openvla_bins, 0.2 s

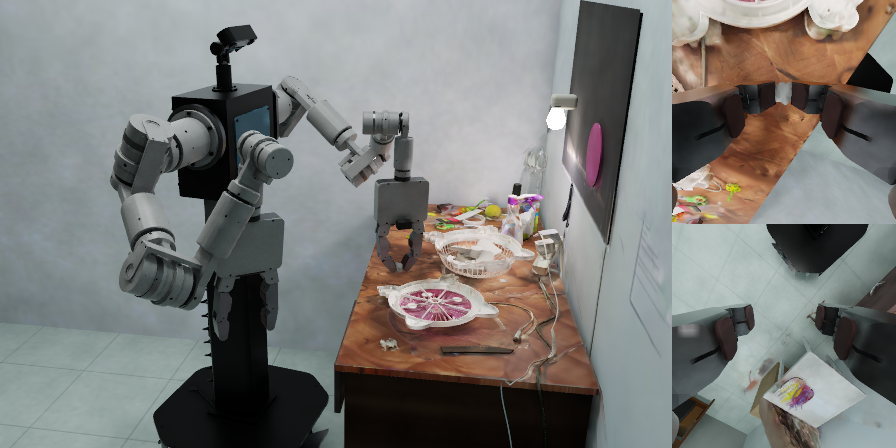R -214 245 1570, -8 91 39, 89 -11 44, 101. L 187 136 2016, 0 93 36, -98 7 -19, 22. Camera 862, 0 -94 -34

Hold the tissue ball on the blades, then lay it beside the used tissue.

128 128 128 128 128 128 255 128 119 125 128 128 128 52
